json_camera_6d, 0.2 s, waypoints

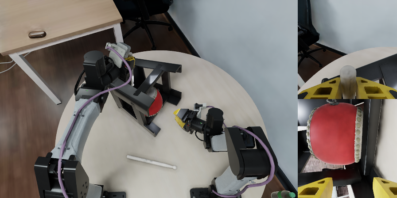R 128 78 880, -79 -33 51, 24 60 76, 40. L -73 -156 735, 54 -59 60, 83 51 -24, 13. Camera 889, -2 -50 -87
{"right": {"position": [0.128, 0.078, 0.880], "rotation": [0.558, -0.727, 0.401, 0.242, 0.605, 0.759], "gripper": 0.040}, "left": {"position": [-0.073, -0.156, 0.735], "rotation": [0.162, -0.623, -0.765, 0.825, 0.511, -0.241], "gripper": 0.013}}

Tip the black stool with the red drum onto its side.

{"right": {"position": [0.128, 0.078, 0.880], "rotation": [0.557, -0.727, 0.401, 0.254, 0.609, 0.752], "gripper": 0.040}, "left": {"position": [-0.073, -0.141, 0.760], "rotation": [0.161, -0.626, -0.763, 0.827, 0.508, -0.242], "gripper": 0.004}}
